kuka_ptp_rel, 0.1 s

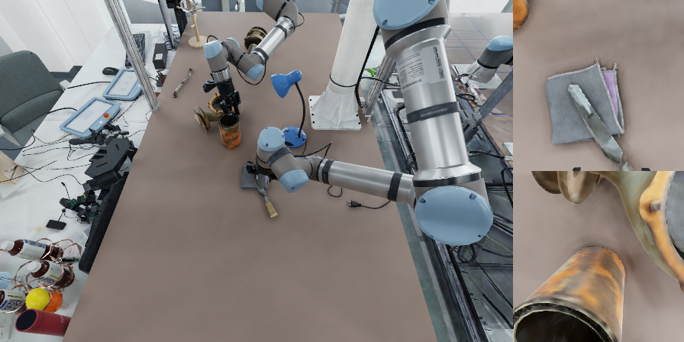R joints 36 -13 42 -69 134 92, 514 182 143, -25 30 -92, -41 -89 -17, 44. L joints -55 -75 -111 -132 -130 45, 373 532 140, 7 -23 -97, -98 18 -11, 56. Camera 374 1119 1007, 3 -58 -81, -100 -3 -1

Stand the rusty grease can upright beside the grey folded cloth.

R: PTP_REL {A1 1.02, A2 -0.35, A3 3.00, A4 -3.24, A5 0.69, A6 -0.97}
R: GRIP(44.2)
L: PTP_REL {A1 1.65, A2 -2.65, A3 -1.90, A4 4.83, A5 3.82, A6 5.63}
L: GRIP(55.7)
